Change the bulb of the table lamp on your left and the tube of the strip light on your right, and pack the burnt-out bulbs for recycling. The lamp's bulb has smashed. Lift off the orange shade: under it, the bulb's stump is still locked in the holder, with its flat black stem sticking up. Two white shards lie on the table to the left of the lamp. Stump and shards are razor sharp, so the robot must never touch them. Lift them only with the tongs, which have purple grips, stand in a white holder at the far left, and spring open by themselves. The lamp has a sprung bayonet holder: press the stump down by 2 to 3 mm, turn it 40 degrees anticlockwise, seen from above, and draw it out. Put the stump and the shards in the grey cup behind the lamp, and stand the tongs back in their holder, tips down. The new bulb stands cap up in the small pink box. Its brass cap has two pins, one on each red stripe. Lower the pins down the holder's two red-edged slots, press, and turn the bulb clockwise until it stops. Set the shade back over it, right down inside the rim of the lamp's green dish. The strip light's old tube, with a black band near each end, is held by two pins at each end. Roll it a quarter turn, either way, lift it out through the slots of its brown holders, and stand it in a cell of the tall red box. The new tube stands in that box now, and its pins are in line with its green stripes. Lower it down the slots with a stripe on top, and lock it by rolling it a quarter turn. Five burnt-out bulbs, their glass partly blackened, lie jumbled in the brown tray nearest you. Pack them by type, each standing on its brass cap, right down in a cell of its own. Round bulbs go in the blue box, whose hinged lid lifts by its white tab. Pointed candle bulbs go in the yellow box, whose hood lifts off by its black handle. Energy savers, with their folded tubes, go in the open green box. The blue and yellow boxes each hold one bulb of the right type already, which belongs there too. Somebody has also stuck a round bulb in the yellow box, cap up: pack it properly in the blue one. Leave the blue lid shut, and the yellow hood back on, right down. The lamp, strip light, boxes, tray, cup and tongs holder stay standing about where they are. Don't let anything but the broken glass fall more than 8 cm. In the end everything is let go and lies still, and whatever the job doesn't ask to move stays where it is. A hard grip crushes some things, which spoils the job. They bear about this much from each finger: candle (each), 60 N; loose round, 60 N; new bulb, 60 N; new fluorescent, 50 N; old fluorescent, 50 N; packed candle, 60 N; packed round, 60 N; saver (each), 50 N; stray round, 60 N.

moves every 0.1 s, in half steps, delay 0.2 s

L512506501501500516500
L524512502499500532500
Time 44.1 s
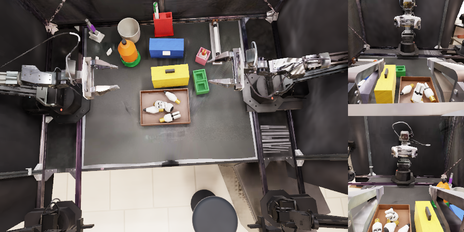C578 R530680329400501495505502400069 L450681324600505507492502600068

L532506503499500540500
L534500503499500540500
L532498503498500542500
L532496503499500540500
L530498507497498540500
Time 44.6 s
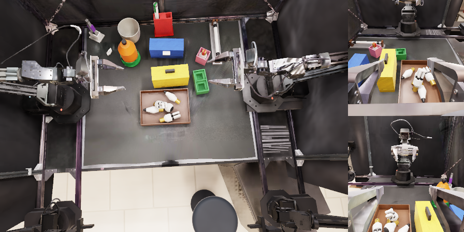C578 R530680329400501495505502400069 L455687325593535507492501600068

L527498510497496540500
L514498525491492537500
L502498542485486535500
L493498562483480533500
L486498571483478529500
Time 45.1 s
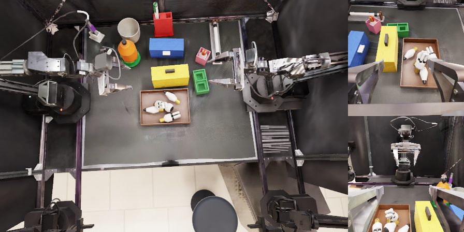C578 R530680329400501495505502400069 L459692329576565508487503599068

L482500575485478529500
L482500575487476529500
L482502575489478529488
L479500577489478529488
L485494555494484520493
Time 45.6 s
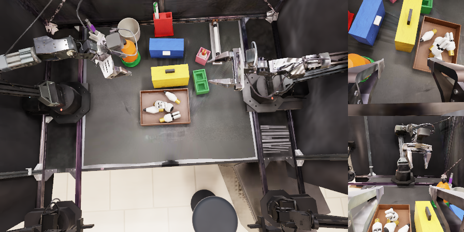C578 R530680329400501495505502400069 L454697345553584511469508595063

L487494555494486520491
L485498561492484523491
L479500577490476527489
L479502580489476529494
L479500577489476529500
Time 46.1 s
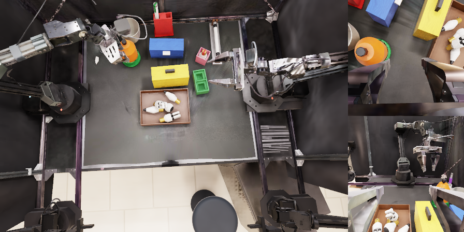C578 R530680329400501495505502400069 L450701357533594509456507590047

L480500573489478529500
L488492551494484518500
L490490543497488514500
L493488540497488512500
L493486538499488512500
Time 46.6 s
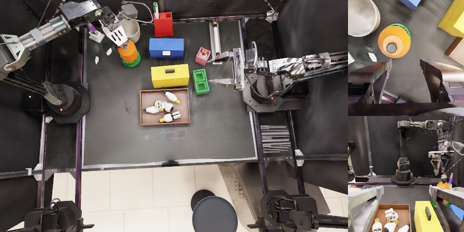C578 R530680329400501495505502400069 L445706372508600503441502581043

L493488532499490508500
L498488526502492504500
L498490522502492502500
L501484516502494500500
L501486508
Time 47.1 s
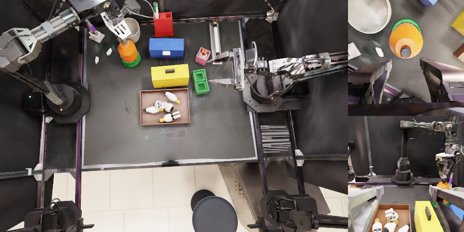C578 R530680329400501495505502400069 L443709378497600499436499577043

L502488504505498494500
L502492502505498494500
L500496498503498494500
L500494498
L500488500
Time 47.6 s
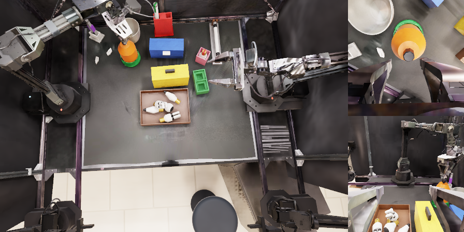C578 R530680329400501495505502400069 L443710379497600499435499576043

L500486498
L498486500
L500484500
L500484500
L500484498
L498484498
L500488498
L500492500
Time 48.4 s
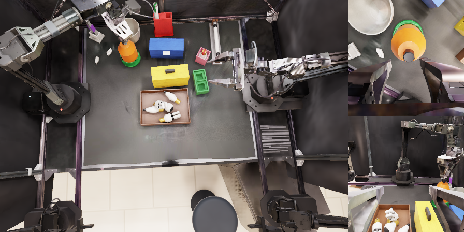C578 R530680329400501495505502400069 L443710379498600499435499576043

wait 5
L508496503502500498500
L516490503502502496500
L512504501
L508518501
L504528498
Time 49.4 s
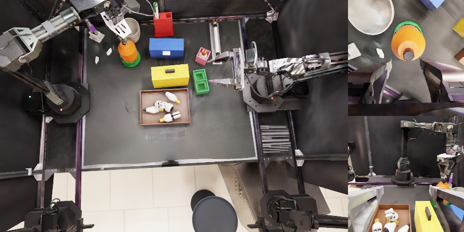C578 R530680329400501495505502400069 L443709379500600501434500575043

L502522496
L502520498
L502520498
L502522498
L502522496
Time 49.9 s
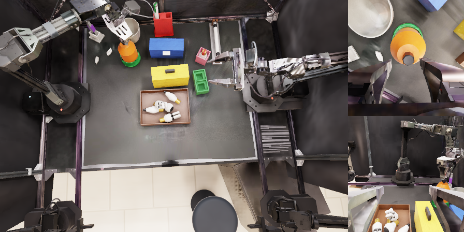C578 R530680329400501495505502400069 L444713379501600501434500575043

L504522498
L502524498
L502520498
L502518496
L504514498
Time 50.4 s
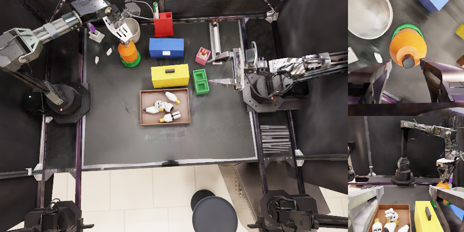C578 R530680329400501495505502400069 L444715379502600502434500575043

L502512498498502504500
L502512498
L502512500498502504460
L504508500498502502460
L504504500500502502472
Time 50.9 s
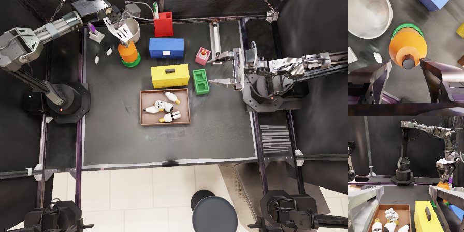C578 R530680329400501495505502400069 L443717379501600501434500575029

L504502500500502500481
L502500500500500500481
L502500502500500500481
hold
hold
hold
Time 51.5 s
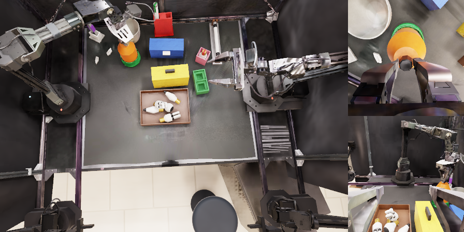C578 R530680329400501495505502400069 L444717379500600501435499576020

hold
L504478502502500496490
L506456505505500494490
L504444502505500494490
L500436502505500494490
L498416498
L496398498
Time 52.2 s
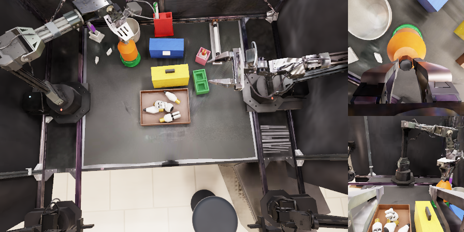C578 R530680329400501495505502400069 L445712379501600501435500576020

L496396496
L495404494
L482434478502502498490
L471460463502504498490
L458478446502508498490
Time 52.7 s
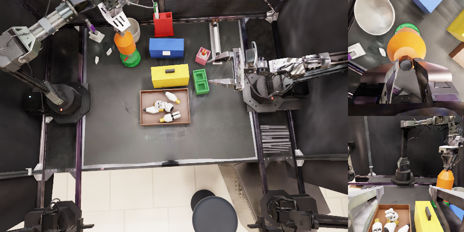C578 R530680329400501495505502400069 L444697379501600501435500576020

L448490433502510498490
L450494433500510500490
L450496433500510498490
L448498431500510500490
L444500429502510500490
